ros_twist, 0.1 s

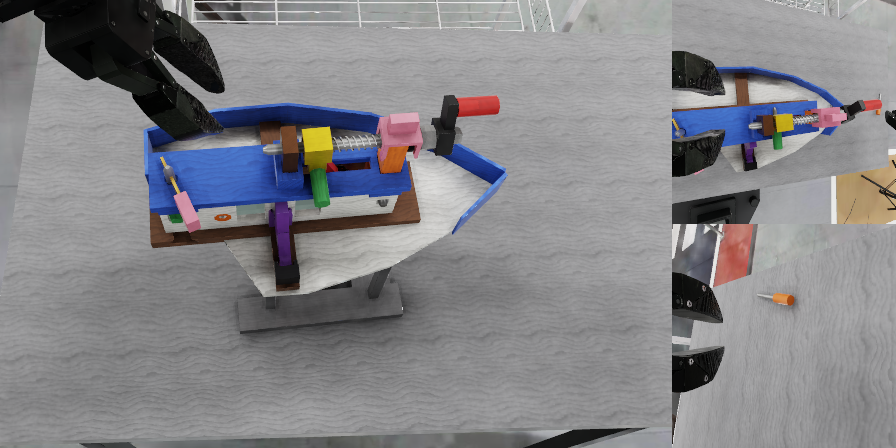R 488 -521 124, 56 -13 -82, -2 98 -17, 25. L 501 44 334, 0 -48 -88, -100 2 -1, 36. Camera 153 3 867, 40 -10 -91, -6 -99 8

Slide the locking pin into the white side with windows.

right_twist: {linear: {x: 0.020, y: -0.218, z: -0.109}, angular: {x: 0.39, y: 0.41, z: -0.86}}
right_gripper: {position: 0.024}
left_twist: {linear: {x: 0.000, y: 0.000, z: 0.000}, angular: {x: 0.00, y: 0.00, z: 0.00}}
left_gripper: {position: 0.036}
